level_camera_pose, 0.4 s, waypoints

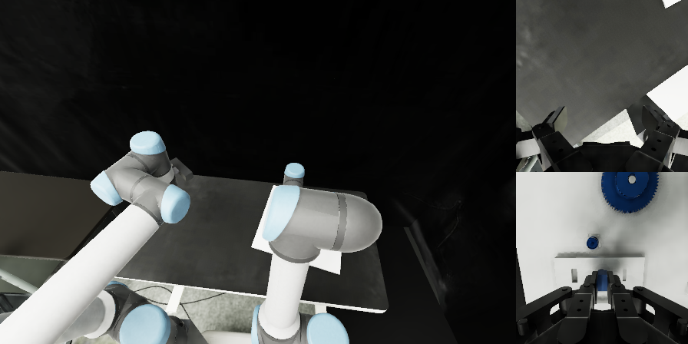R 163 920 639, 0 100 0, 95 0 -30, 10. L -273 657 472, 0 100 3, 71 2 -70, 85. Camera 964, 2 71 70, 100 -3 0
R541730410500600500595500470010 L432664368500600503571502430085

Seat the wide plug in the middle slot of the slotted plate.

R541731410500600500595500470000
